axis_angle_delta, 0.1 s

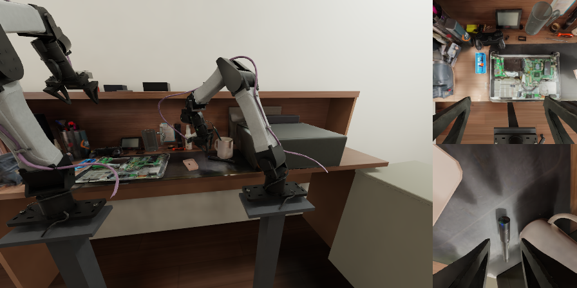R 330 -123 64, 14 -27 -95, 84 -48 26, 37. L 269 352 310, 48 0 -88, 0 -100 0, 90. Camera -395 -64 338, 94 -13 -32, -14 -99 0

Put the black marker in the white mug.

right position: -0.8 -0.6 -0.2; rotation: -0.88 0.47 -0.06 8.5; gripper: 3.8
left position: 0.0 0.0 0.0
